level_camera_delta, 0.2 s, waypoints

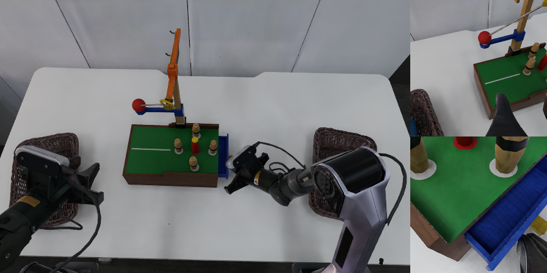R 91 830 349, -50 67 55, 74 0 67, 0. L -249 564 237, 26 53 81, 95 0 -31, 37. Camera 884, 1 88 48, 100 -1 0

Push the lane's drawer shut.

R474498502500499500500 L500500500500500500501
